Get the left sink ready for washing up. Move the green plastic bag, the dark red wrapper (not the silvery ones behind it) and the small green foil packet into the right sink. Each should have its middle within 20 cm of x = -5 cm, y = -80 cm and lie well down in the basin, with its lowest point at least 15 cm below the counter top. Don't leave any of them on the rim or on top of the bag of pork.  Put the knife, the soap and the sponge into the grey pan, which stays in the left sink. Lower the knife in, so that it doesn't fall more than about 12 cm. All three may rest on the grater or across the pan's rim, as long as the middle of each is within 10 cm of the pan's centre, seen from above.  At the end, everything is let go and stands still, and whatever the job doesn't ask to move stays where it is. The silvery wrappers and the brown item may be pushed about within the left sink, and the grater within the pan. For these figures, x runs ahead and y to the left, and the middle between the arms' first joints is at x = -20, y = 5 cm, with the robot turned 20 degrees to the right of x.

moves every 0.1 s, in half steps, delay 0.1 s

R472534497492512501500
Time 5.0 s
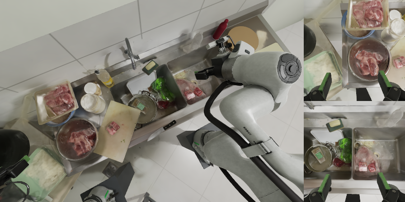C578 R559652320477588541588501547090e617608182 L366649218479587545590499544091e449609091

R443566492484524501500
R407606487473540502494
R381632488466550502494
R370648489462556501491
R368652493459558501500
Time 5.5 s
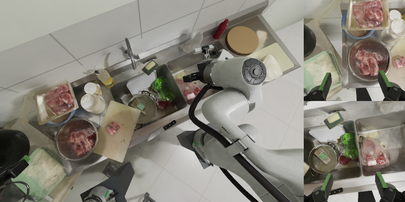C578 R547667316484593534596506528084e611601187 L366649218479587545590499544091e449609091

R365652493458558503494
R362648496456560505500
R361644498455560503494
R359644501455560503500
R357646500456560505493
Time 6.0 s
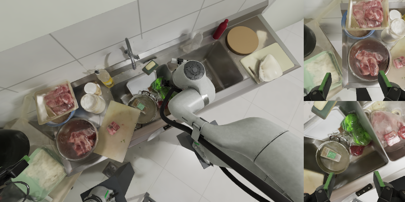C578 R525695311493599515599509490077e592585212 L366649218479587545590499544091e449609091

R354650500456560505500
R358654495458556506495
R360658492462552507500
R370664489469542504500
R381670485475534503500
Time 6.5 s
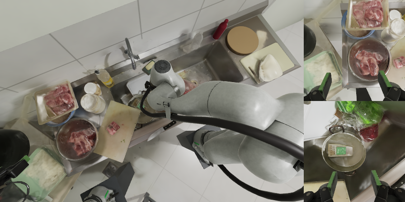C578 R502723309493600493589504455070e573585249 L366649218479587545590499544091e449609091

R393676479484522501500
R403680476492514501500
R415684476496508499500
R421686478
R434668485
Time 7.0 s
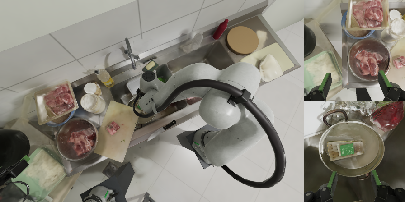C578 R486752303490598485583500445070e557600275 L366649218479587545590499544091e449609091

R440648492
R459596501
R473550509
R483512512
R490492513
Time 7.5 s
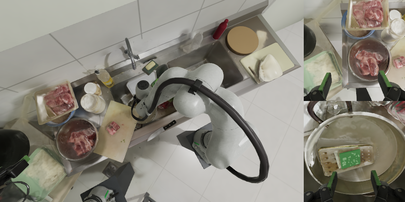C578 R478778299490598483583499444070e541619285 L366649218479587545590499544091e449609091

R494488511
R499490504
R503492500
R504494498
R504494498
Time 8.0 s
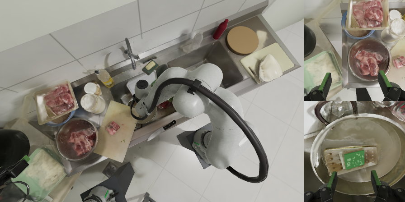C578 R476778301490598485583500444070e540620285 L366649218479587545590499544091e449609091

R505496496
R507496498
R508498496
R508498496
R506498495
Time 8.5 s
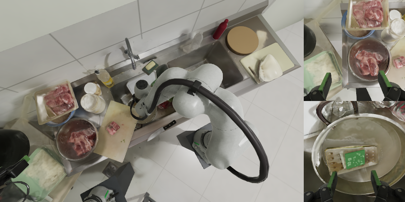C578 R476777301490598486583500444070e540619284 L366649218479587545590499544091e449609091

R504498498
hold
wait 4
R498538499
R498576496
R493596492
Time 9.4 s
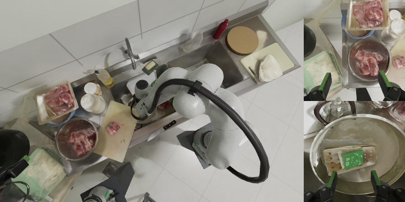C578 R477777301491598485583499444070e540620284 L366649218479587545590499544091e449609091

R484610491
R477590497
R472566504504498505500
R473542509504498505500
R476528512504498505500
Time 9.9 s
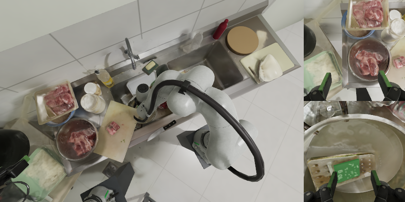C578 R479789298492598484582497444070e536628286 L366649218479587545590499544091e449609091

R479522511
R483522510
R485522506
R490520503
R494514501502498501460
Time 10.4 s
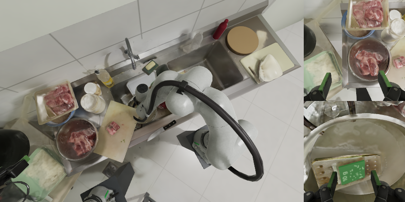C578 R476790299491598485583500444070e535629287 L366649218479587545590499544091e449609091

R499506502500498500460
R500498503500498500460
R506504499498498499460
R507504498498498499460
R507504498498498499460
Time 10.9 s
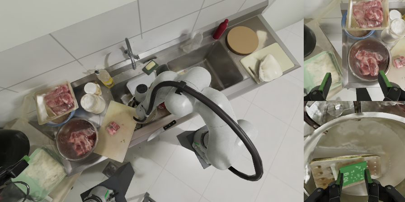C578 R475791300490599486583501444046e535631287 L366649218479587545590499544091e449609091

R511474498498500499460
R513444500498500499460
R538406506
R565370514
R584360511
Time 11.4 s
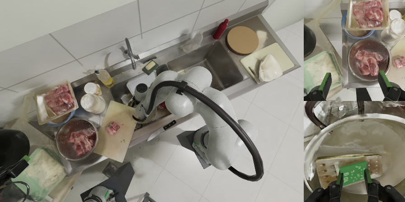C578 R475788302489599487583502444045e536628286 L366649218479587545590499544091e449609091

R594362506495500496490
R577396491495500496490
R556430479495500496490
R536458472495500496490
R525474471494500498490
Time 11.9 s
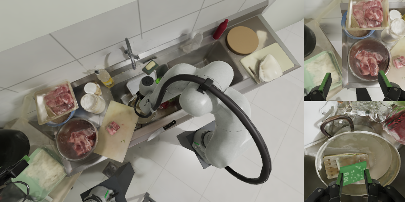C578 R484772307489599488583503445045e546614285 L366649218479587545590499544091e449609091

R521480476494502498490
R520478480494502498490
R518478486
R514478491
R508482496
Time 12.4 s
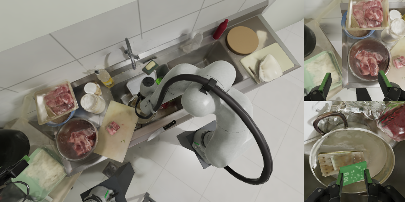C578 R486771304490598486583500445045e547612284 L366649218479587545590499544091e449609091

R504490498
hold
R498504499
R496508499
R496506502
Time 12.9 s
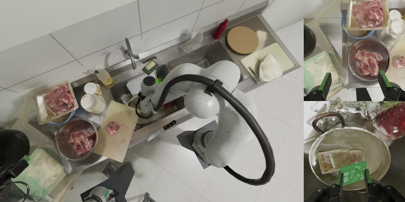C578 R487768303490598485583500444045e550609282 L366649218479587545590499544091e449609091

R494506501
R494506501
R496506502
R496506502
R496506502
R496506502
R518472513503502500490
R539438527505502496490
R570392543508504493490
R600352553512506491490
R626332563513508490490
R640328566513508490490
R652350575513510490490
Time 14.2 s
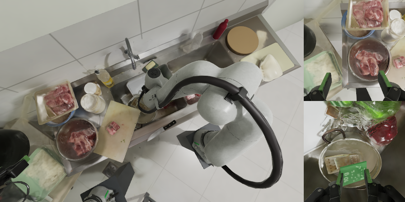C578 R497752313493599489581500442045e558599275 L366649218479587545590499544091e449609091

R654374584512510491490
R656408596510512493490
R651432605508512493490
R648454612508512493490
R646464618506512492490
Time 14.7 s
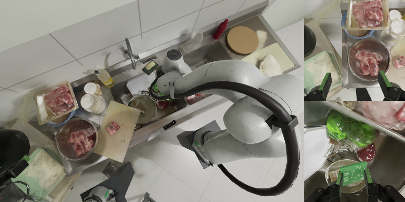C578 R524733332496600496577500436045e573588263 L366649218479587545590499544091e449609091

R647470621506512492490
R650474624506512492490
R659484618504512491490
R664498612503512492490
R671512602502514491490
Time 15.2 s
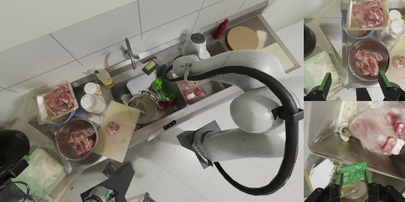C578 R548728351496600499571502430046e579588265 L366649218479587545590499544091e449609091

R676522593500514493490
R677538581498516493490
R674550575498516493490
R657584564498516496490
R641612559500514497490
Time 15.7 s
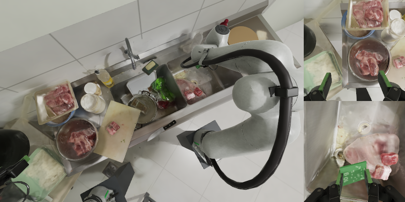C578 R584732367499600500563501422046e585593276 L366649218479587545590499544091e449609091

R608648549500510497490
R583674543500508497490
R553692533
R534700528
R522700524
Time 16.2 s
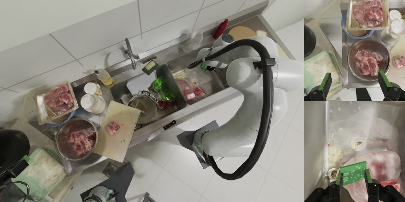C578 R602755371499600499558499418046e590606293 L366649218479587545590499544091e449609091

R517698523
R517696523
R519696524
R517684523
R516672525
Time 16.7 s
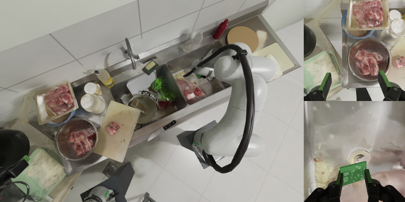C578 R604795371500600498558498418046e592634311 L366649218479587545590499544091e449609091

R513640525
R509612527
R508566526506500499490
R505532524
R504508521
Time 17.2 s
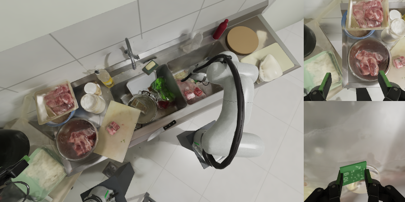C578 R605818372500600498558498418046e594656316 L366649218479587545590499544091e449609091

R505498516
R506496512504500501522
R504496508503500500522
R504498505503500500522
R503498502502500501516
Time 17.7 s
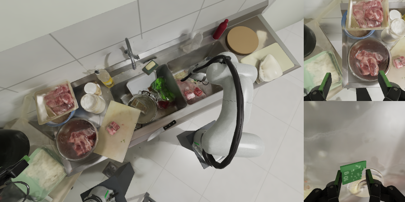C578 R606818374500600499558499418058e594658316 L366649218479587545590499544091e449609091

hold
hold
hold
hold
hold
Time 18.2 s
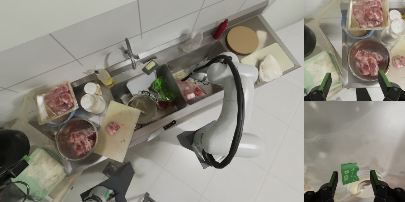C578 R606818374499600500557500418067e595658316 L366649218479587545590499544091e449609091

hold
R498458499
R499418502
R498364499
R496320492
R496292479
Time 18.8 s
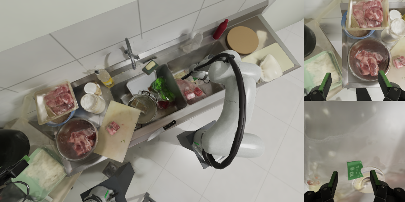C578 R606810378499600503558503418067e595651314 L366649218479587545590499544091e449609091

R493282467493500500500
R489282459493498500500
R485288454494498498500
R480296450497498500509
R477300450499498502509
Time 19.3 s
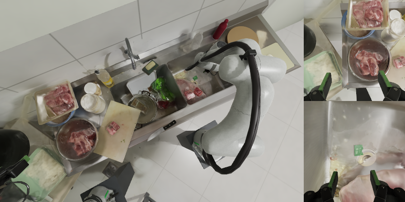C578 R605777380498600503558504419067e593624306 L366649218479587545590499544091e449609091

R467306447499496504515
R460310447501494506507
R426330442504492508512
R397348437508492509505
R360388434510490513507
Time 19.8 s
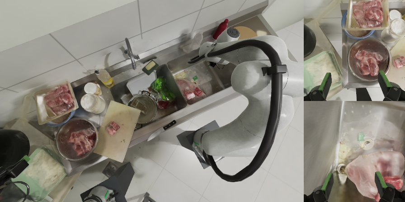C578 R597740377495600507561509422086e590599285 L366649218479587545590499544091e449609091

R336422431510490513500
R327456434510490513500
R326480441513492512500
R327494447514494511500
R329498451514494511500
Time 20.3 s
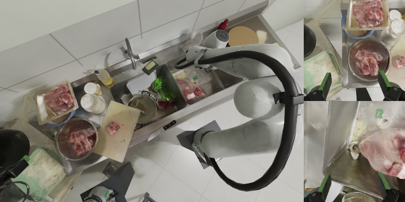C578 R568728369485598513566520428090e584590271 L366649218479587545590499544091e449609091

R329498454513494510500
R329496458512496511500
R327498464512498511500
R326504471510498510500
R324518484507500508500
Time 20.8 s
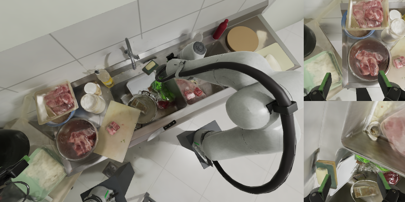C578 R531728360476595522570532436090e575590269 L366649218479587545590499544091e449609091

R322532496504502505500
R340536512
R361540525
R414532530
R454522531
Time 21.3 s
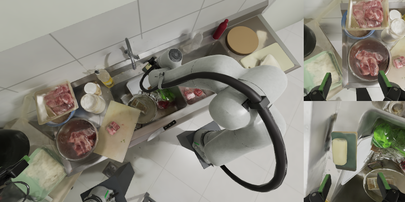C578 R501731356473593523570536438090e565594272 L366649218479587545590499544091e449609091

R485514526
R499506522
R499502514
R496502512
R494502508
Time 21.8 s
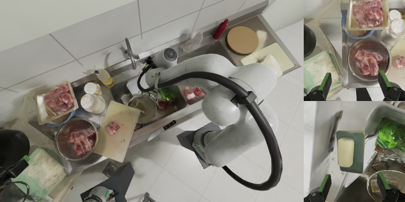C578 R498733358473593524569536438090e561597275 L366649218479587545590499544091e449609091

R495504504
R496506502
R497504500
hold
hold
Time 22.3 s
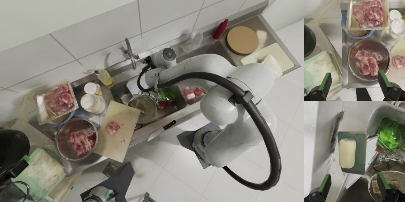C578 R497733359474593524569536437090e560598275 L366649218479587545590499544091e449609091

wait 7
R497526508
R490554517
R482580524
R473598532
R472594534
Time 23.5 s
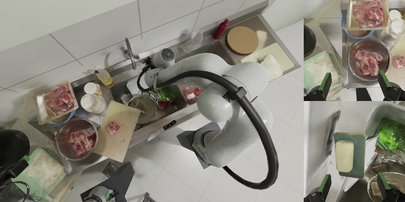C578 R496739360475594523569534436090e558601278 L366649218479587545590499544091e449609091

R471582531
R478552526505498504500
R484526518505496504500
R489506512505496504500
R494498508505496504500
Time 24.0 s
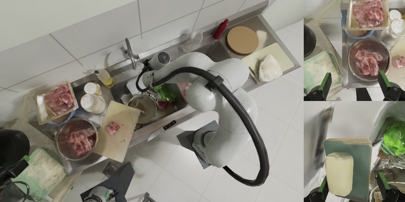C578 R493751363475594523569534436090e553610286 L366649218479587545590499544091e449609091

R497496508505496504500
R499498504
R500500503503498502460
R503502500502500501460
R502504497500500500460
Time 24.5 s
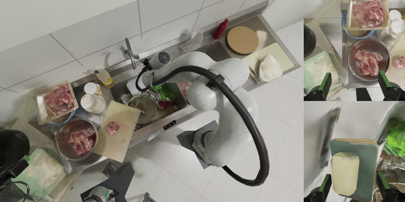C578 R492750365474593524569536437080e554610287 L366649218479587545590499544091e449609091

R501504496500500500460
R503506492498500499460
R503506492498500499460
R508482486498500499460
R513458480
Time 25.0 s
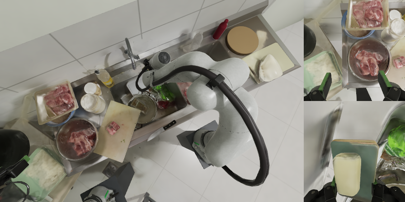C578 R492750365473593525569536438059e554610286 L366649218479587545590499544091e449609091

R524446465
R532436454
R529440459
R520448470
R513458482
R507468490
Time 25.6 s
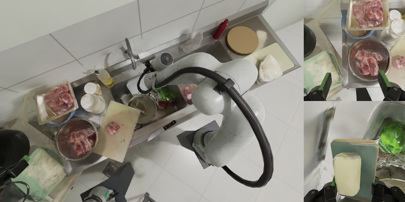C578 R496745360474594524570535438059e556605283 L366649218479587545590499544091e449609091

R505474494
R504476495
R501482496
R501488496
R500496497
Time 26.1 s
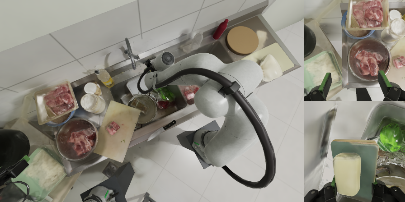C578 R496742359474593524569536438060e557603281 L366649218479587545590499544091e449609091

hold
R499504502
R499504502
R498504503
R498504503
R498504503
R498504503
R498504503
R498504503
R511504473500490503490
R522504444500478503490
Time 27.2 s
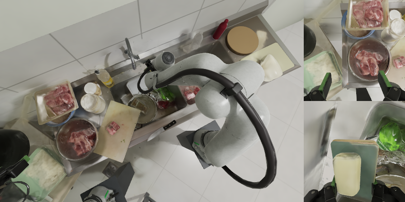C578 R497741359474593524570536438060e558602280 L366649218479587545590499544091e449609091

R540504407499464504490
R557498385501456506490
R552502371502450507490
R541510366504446505490
R513530370504444505490
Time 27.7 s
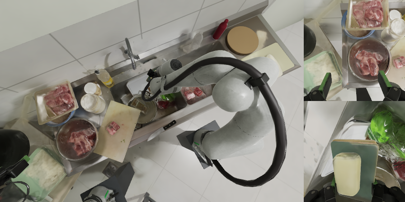C578 R501745340465593513582537457060e571601284 L366649218479587545590499544091e449609091

R484546375505442506490
R453564387504444508490
R433578396504446511490
R420586407502448511490
R416592412502450511490
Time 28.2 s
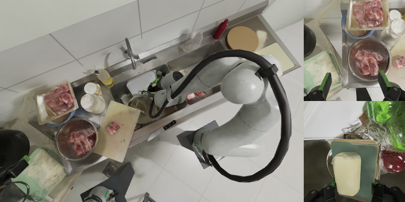C578 R500754317462592499592538489060e576605290 L366649218479587545590499544091e449609091

R414594425502458511490
R411594435503464510490
R410594447503476510490
R410594457504484508490
R414592468504492508490
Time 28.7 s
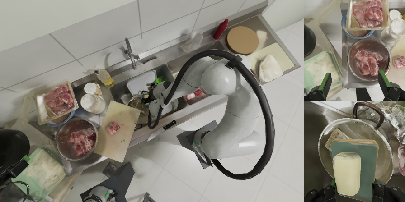C578 R489769302461591489591541510060e567618300 L366649218479587545590499544091e449609091

R422590474504496505490
R440580487504498505490
R455570496504500505490
R469546504504502505490
R478526509504502505490
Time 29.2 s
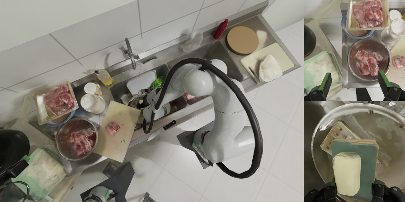C578 R478785295460591487590541514060e554634303 L366649218479587545590499544091e449609091

R484512511504502505490
R486502509504500505490
R488500506504500505490
R489502502
R493502500500502503531
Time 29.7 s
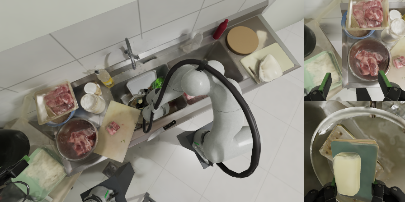C578 R476787296459591489589542515060e553637304 L366649218479587545590499544091e449609091

R496504499499502502531
R498502499499502502531
R500500500500502500523
R500498500498502499510
hold
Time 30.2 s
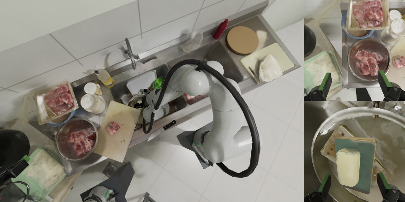C578 R475787296458590489589543515091e553638304 L366649218479587545590499544091e449609091

hold
hold
hold
hold
hold
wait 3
